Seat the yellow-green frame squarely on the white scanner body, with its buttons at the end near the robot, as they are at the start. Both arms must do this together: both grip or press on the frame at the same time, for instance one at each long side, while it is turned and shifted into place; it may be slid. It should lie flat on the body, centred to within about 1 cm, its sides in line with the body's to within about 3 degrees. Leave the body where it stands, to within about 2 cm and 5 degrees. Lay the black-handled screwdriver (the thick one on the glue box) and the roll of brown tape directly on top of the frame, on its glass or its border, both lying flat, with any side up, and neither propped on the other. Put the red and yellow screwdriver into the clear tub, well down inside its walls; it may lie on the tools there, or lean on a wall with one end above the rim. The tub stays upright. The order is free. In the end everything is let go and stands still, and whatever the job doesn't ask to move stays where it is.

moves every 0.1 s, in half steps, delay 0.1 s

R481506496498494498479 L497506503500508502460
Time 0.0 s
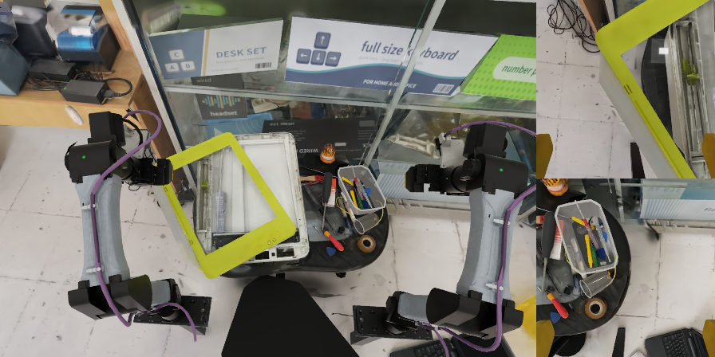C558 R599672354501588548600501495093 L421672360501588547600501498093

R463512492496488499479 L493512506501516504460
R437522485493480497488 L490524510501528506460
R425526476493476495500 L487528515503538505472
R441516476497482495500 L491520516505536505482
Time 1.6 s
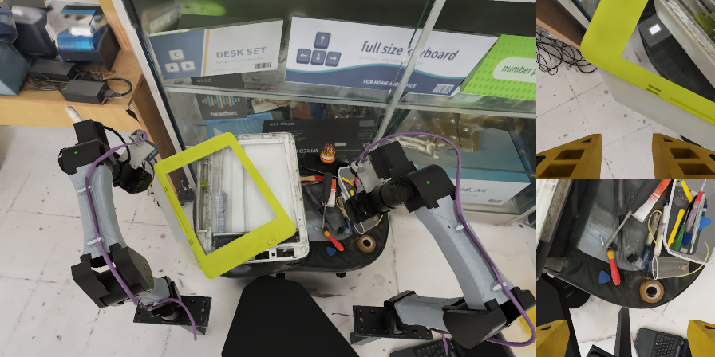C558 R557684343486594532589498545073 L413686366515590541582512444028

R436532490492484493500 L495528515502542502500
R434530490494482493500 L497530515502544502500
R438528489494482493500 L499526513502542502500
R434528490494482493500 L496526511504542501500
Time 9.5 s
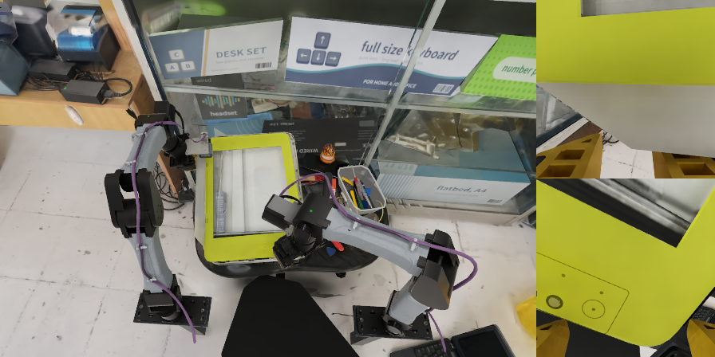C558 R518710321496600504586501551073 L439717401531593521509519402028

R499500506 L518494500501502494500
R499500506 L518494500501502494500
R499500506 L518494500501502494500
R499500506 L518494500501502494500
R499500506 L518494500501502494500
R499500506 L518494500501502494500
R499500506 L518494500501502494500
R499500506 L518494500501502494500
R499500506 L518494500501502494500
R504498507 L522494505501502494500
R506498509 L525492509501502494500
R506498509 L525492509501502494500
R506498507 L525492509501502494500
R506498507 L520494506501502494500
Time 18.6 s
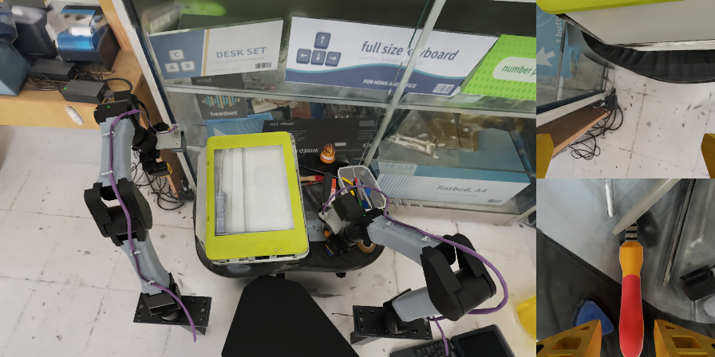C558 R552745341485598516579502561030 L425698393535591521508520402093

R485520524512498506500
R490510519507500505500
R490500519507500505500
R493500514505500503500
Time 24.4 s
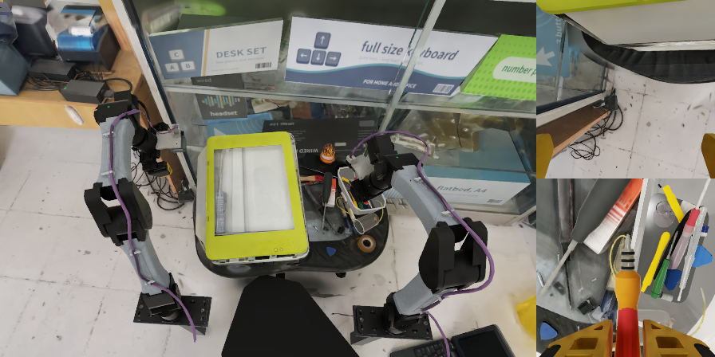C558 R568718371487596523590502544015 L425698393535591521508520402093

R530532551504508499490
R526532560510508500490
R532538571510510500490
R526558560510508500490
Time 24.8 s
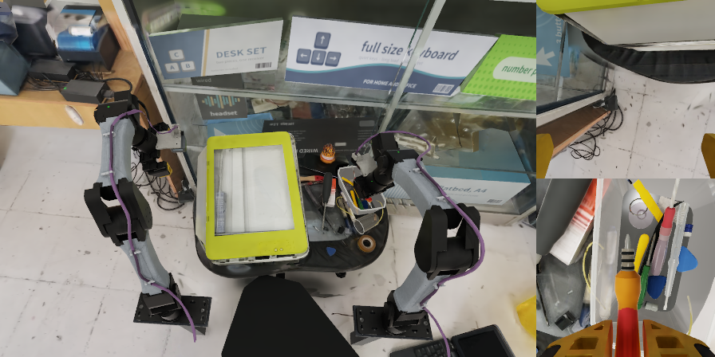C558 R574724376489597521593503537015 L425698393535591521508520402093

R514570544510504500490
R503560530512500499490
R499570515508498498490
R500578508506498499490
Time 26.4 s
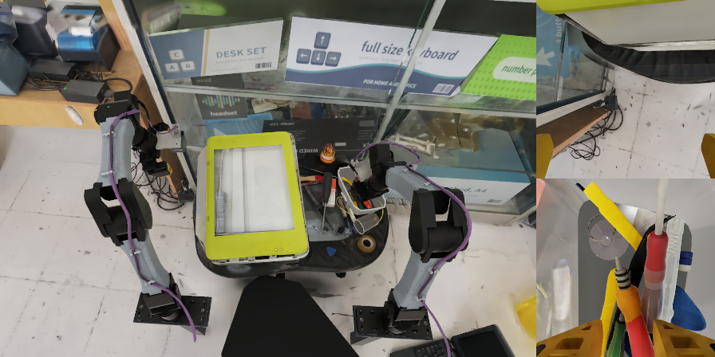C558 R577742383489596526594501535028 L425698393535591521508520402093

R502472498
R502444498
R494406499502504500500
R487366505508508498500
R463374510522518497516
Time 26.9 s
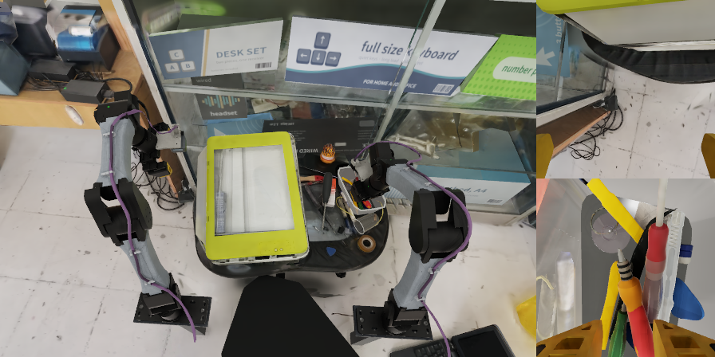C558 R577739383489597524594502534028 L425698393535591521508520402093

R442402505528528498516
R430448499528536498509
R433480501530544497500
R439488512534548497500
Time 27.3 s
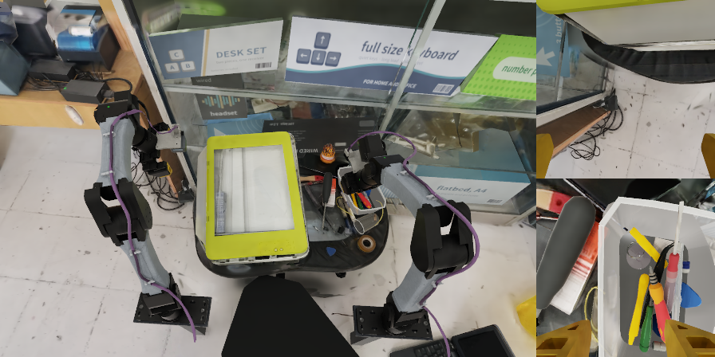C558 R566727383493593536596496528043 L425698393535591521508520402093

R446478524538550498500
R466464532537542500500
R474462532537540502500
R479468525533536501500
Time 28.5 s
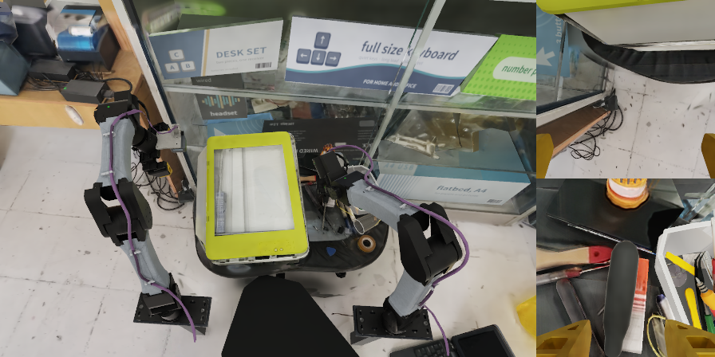C558 R550725385511580558599490494043 L425698393535591521508520402093

R496496511510514500500
R501494512508510500500
R500492510508508498500
R500494510506508499500
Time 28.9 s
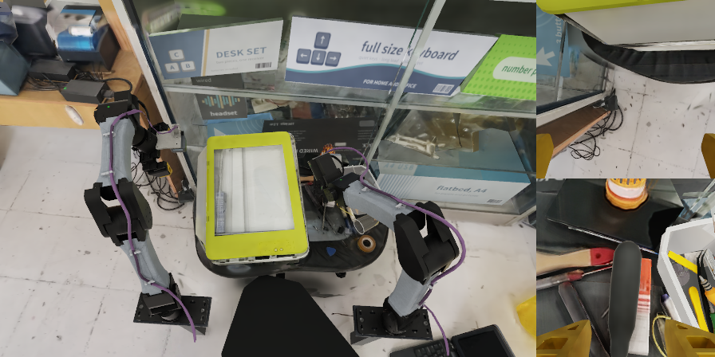C558 R548726386514579560599490490043 L425698393535591521508520402093

R500494510506506499500
R498494509504506501500
R498490509504504501500
R495490507
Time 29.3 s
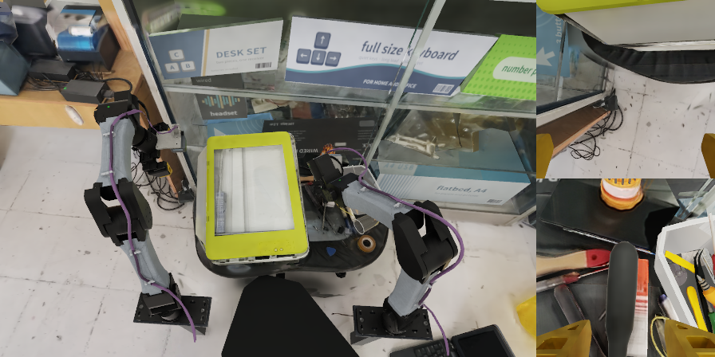C558 R549727386516578560599489487043 L425698393535591521508520402093

R495490507
R495490507
R497492505
R498496502
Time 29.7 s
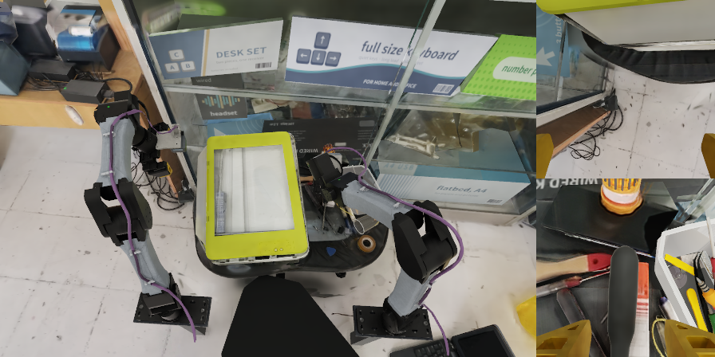C558 R548726387517578561599490486043 L425698393535591521508520402093

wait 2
R500520500
R502538500500504500500
R502566500500506500500
R507590494498510498500
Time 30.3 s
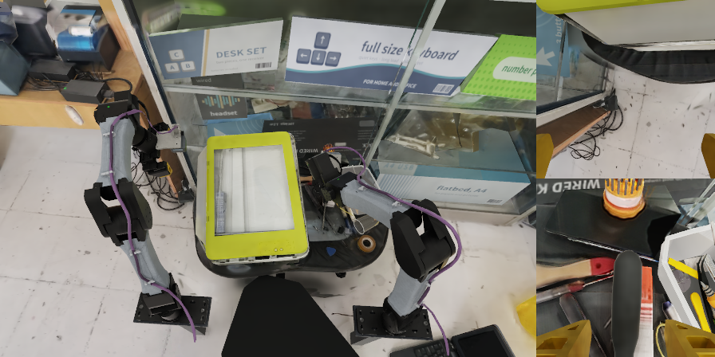C558 R548727388516577562599491485043 L425698393535591521508520402093

R510584488498508498500
R510570488498508498500
R508554490500508500500
R507536492
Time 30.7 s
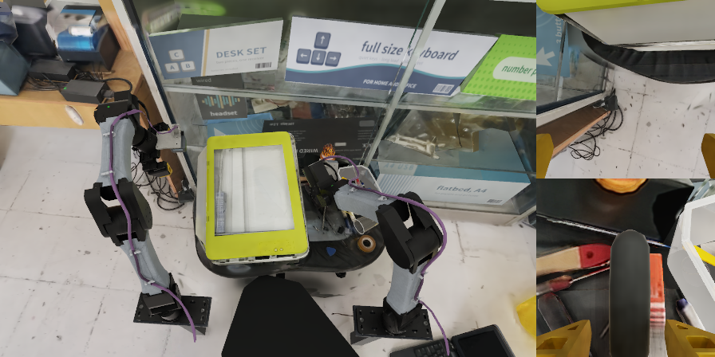C558 R548738388519577560598490482043 L425698393535591521508520402093

R508530488
R511524483
R511520483
R511522483
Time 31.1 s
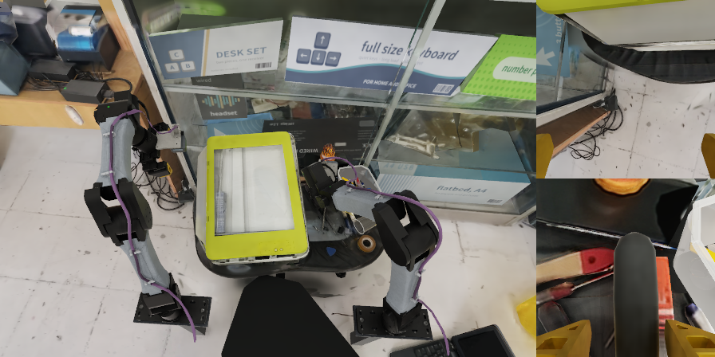C558 R547739389519576562598492480043 L425698393535591521508520402093

R512522481495500497500
R511520483
R506512488
hold
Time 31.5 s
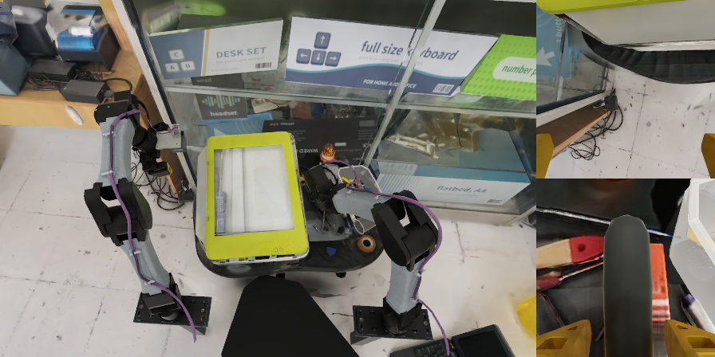C558 R549742387520577560597490480043 L425698393535591521508520402093

hold
R500498500500500500460
R500500500500500500460
R500500500500500500472
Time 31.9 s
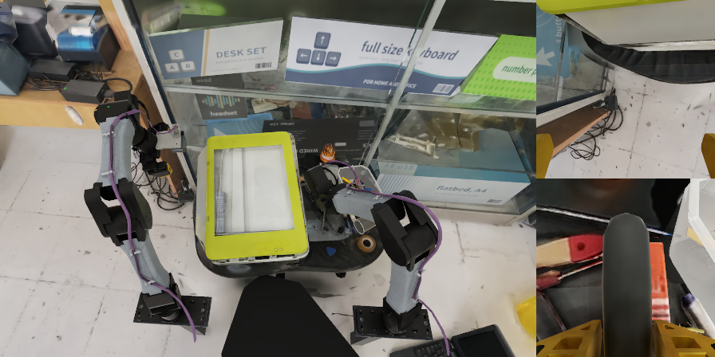C558 R549742387520577560597490480029 L425698393535591521508520402093

R500500500500500500472
R500500500500500500472
R498472500
R496446501
R492404500
R490362500
R488326503
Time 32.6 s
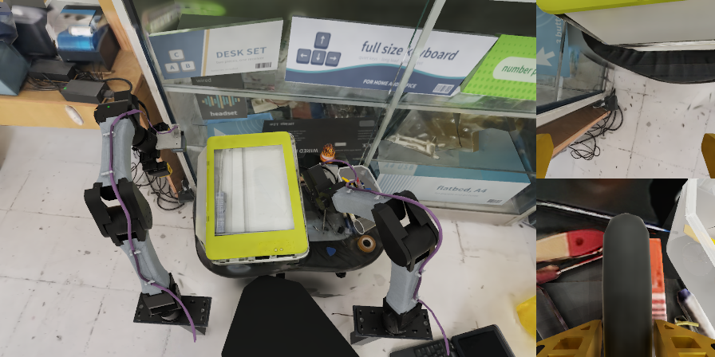C558 R549739386521579558597488480029 L425698393535591521508520402093

R494354501507500505490
R504364489
R511372477
R509354477
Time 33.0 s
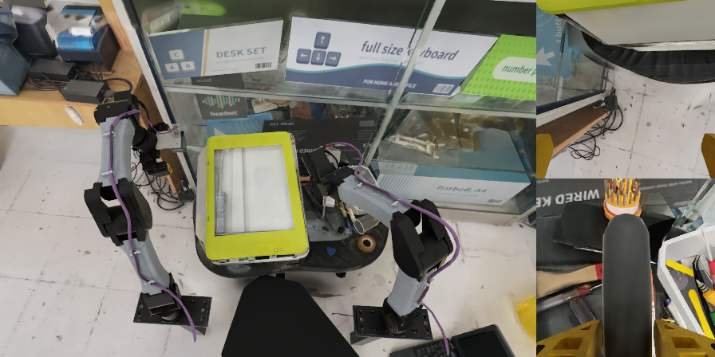C558 R546722388519577561598491480029 L425698393535591521508520402093

R508348480
R511360477
R515404474
R515442476
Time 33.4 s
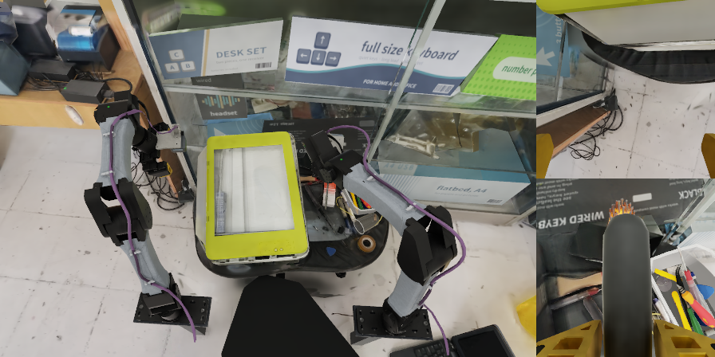C558 R546704387519577561598491481029 L425698393535591521508520402093

R512460481
R510460488
R507456492
R505454495507502503490
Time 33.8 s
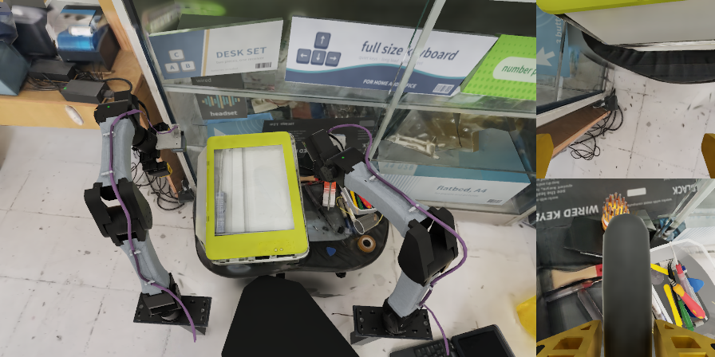C558 R547703385521579558597488481029 L425698393535591521508520402093

R503456497507502503490
R504464499507502503490
R504480499
hold
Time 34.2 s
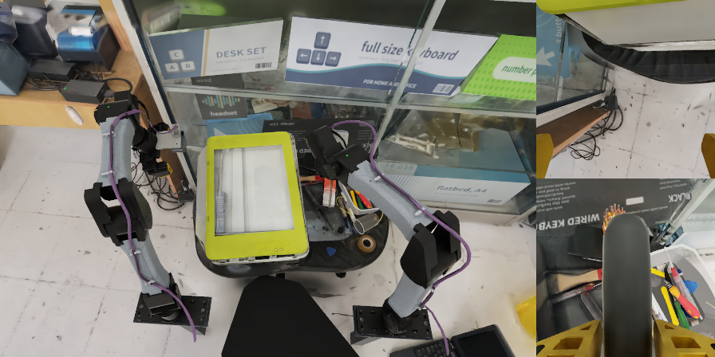C558 R547697385520577560597490480029 L425698393535591521508520402093

R500506500
R498506502
R498506502
R498506502
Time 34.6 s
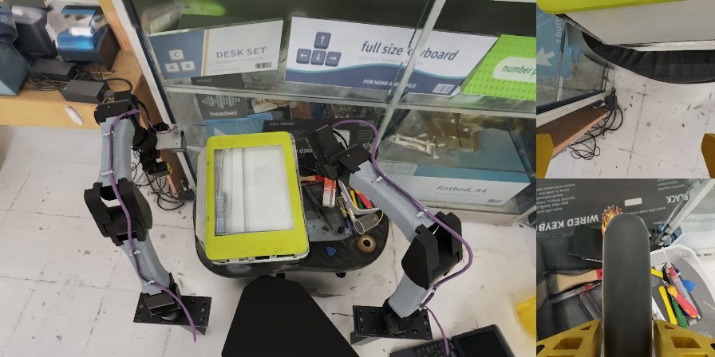C558 R547697384520577560597490480029 L425698393535591521508520402093

R498506502
R498506502
R498506502
R498506502
R498504502
R472506502501500506490
R445506502503498512490
R418508502502498520490
R406510500503500524490
R410512502501500524490
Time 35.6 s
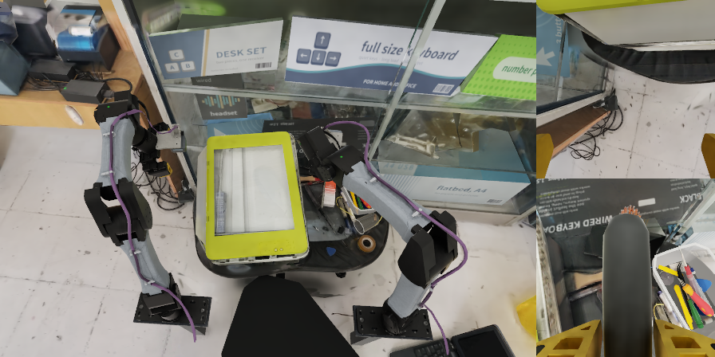C558 R540696384516577562598495481029 L425698393535591521508520402093

R408512500502500526490
R402512501502500528490
R404512503503500530490
R398512504503500532490
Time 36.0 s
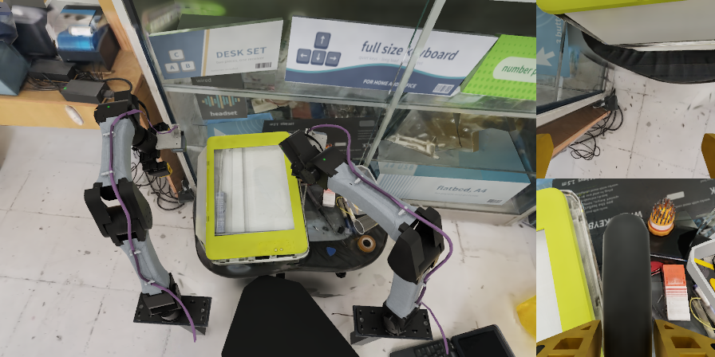C558 R527696383509577564598505480029 L425698393535591521508520402093

R397512505501500533490
R398510504503498530490
R397518505503498530490
R398526502503498530490
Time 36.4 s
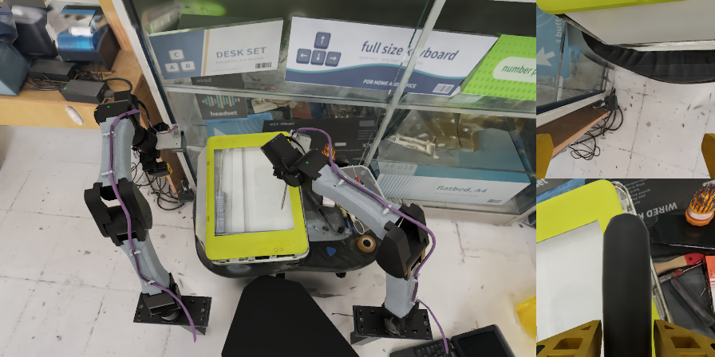C558 R513697383500576565597516481029 L425698393535591521508520402093

R419524506500498527490
R444534506500498520490
R462542506500498516490
R475536506501498512490
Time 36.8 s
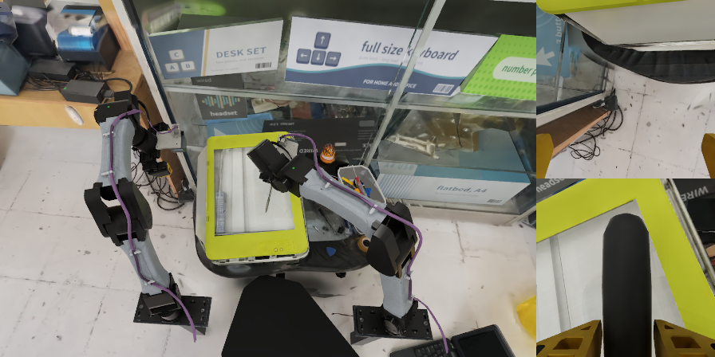C558 R503700383494574567595525481029 L425698393535591521508520402093

R482540500495496507490
R484530500495496505490
R483526498495496505490
R485528497495496503490
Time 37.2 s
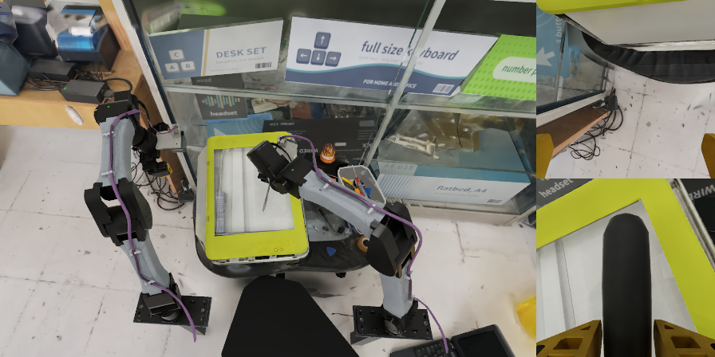C558 R502701384492573568594528480029 L425698393535591521508520402093

R485528497495496503490
R489528496496496501517
R493524495496496501517
R495516497498498500515
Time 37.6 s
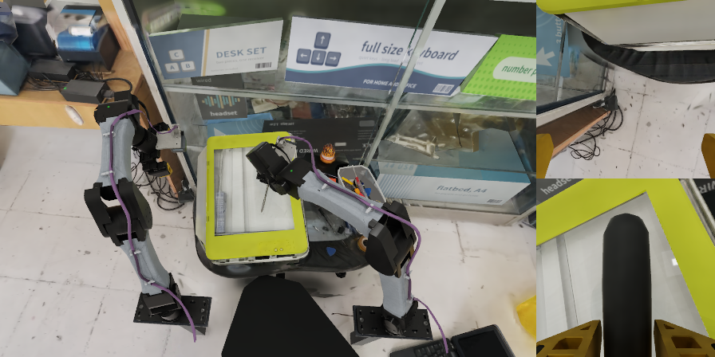C558 R501702384491574567594529481029 L425698393535591521508520402093

R498506498
R502504500
R503506497
R512476497
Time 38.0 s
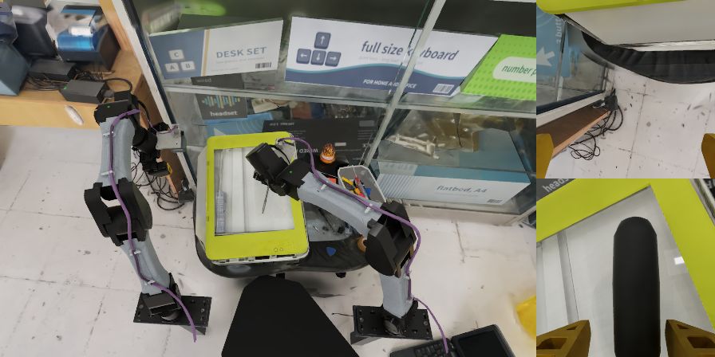C558 R500704384489574567593531481044 L425698393535591521508520402093

R520444496497498497500
R545438482492496493526
R570436472490494492526
R591448457485492487514
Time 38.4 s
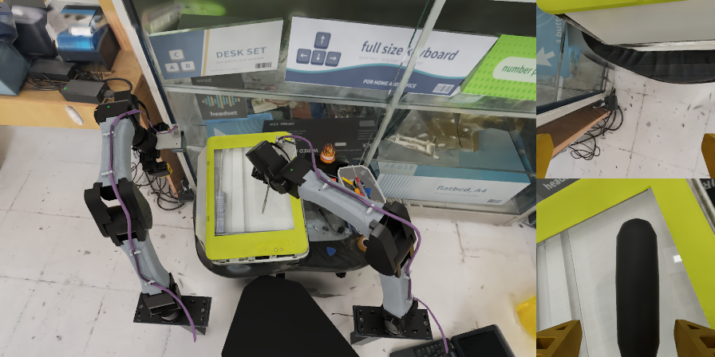C558 R500702383489575566594530482056 L425698393535591521508520402093

R610448451485492487500
R613454446485490487500
R612468440482488485500
R584476453485490487500
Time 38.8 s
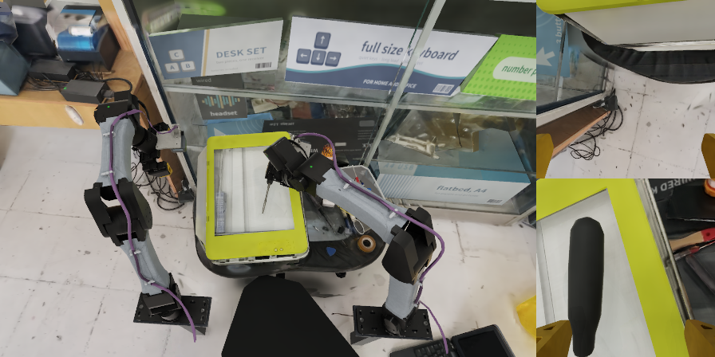C558 R513698377491581559596523482069 L425698393535591521508520402093

R582482453485490487500
R585484450485488487500
R602484442482488485500
R586474452487490489500
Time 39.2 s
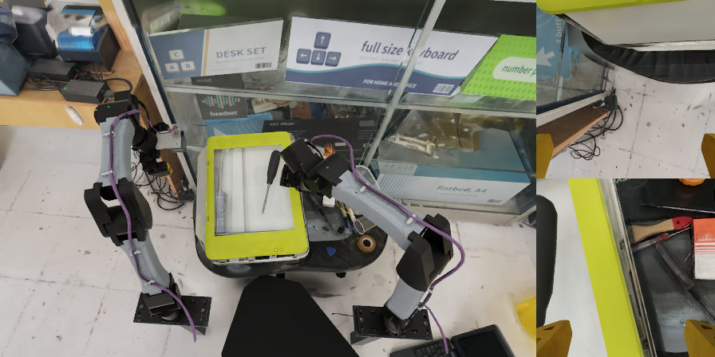C558 R523699371494586551597517484069 L425698393535591521508520402093

R583474451488490490500
R584484446485488489500
R599492437480488486500
R583486449485490489500
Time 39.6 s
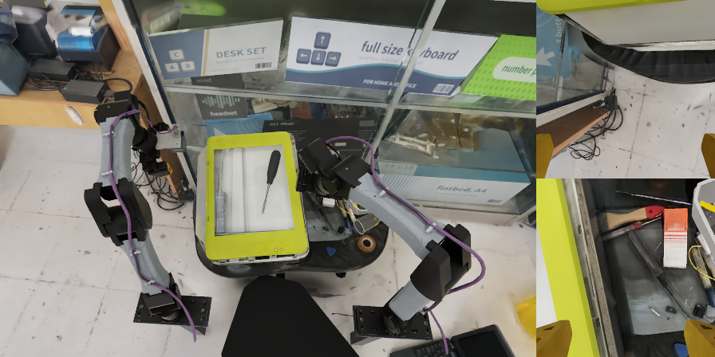C558 R534699366496589546598512487069 L425698393535591521508520402093

R578492448488490490500
R580502445488488490500
R593512438485488489500
R575500450490490492500
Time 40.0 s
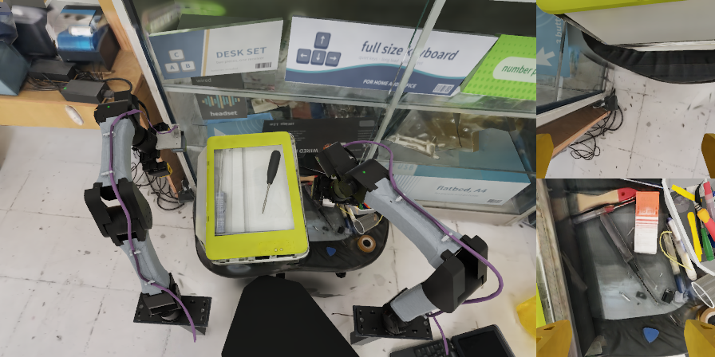C558 R545701360498592540599507489069 L425698393535591521508520402093

R567508452492490493500
R565520453492490493500
R575534449490492494500
R556516467497494497500
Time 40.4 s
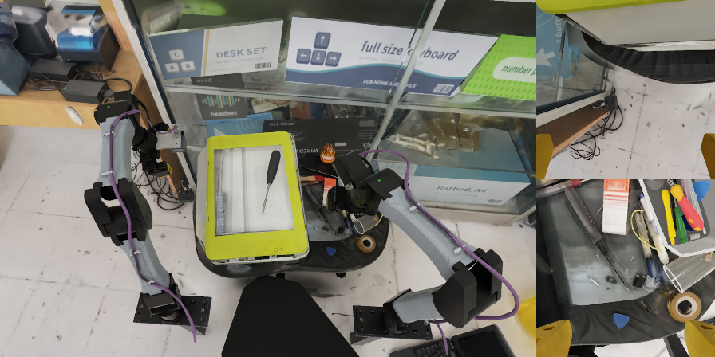C558 R556707354502594533600501491069 L425698393535591521508520402093

R548518475502492500500
R544528478507492503500
R553544472504494501500
R539526481507494503500
